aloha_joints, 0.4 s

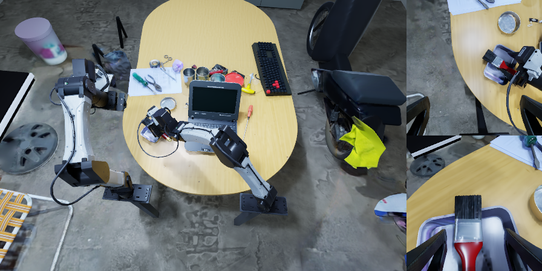R joints 60 136 102 -2 5 4, 336 238 71, 48 65 -59, 81 -59 0, 64. L joints 13 78 98 -85 6 12, 275 354 300, 43 -1 -90, 0 -100 1, 98. Camera -198 -31 987, 47 2 -88, 8 -100 2
[0.232, 1.363, 1.703, -1.475, 0.112, 0.204, 1.00, 1.043, 2.380, 1.785, -0.037, 0.085, 0.065, 0.65]

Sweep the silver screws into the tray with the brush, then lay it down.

[0.232, 1.363, 1.703, -1.475, 0.112, 0.204, 1.00, 1.048, 2.397, 1.805, -0.004, 0.077, 0.055, 0.65]
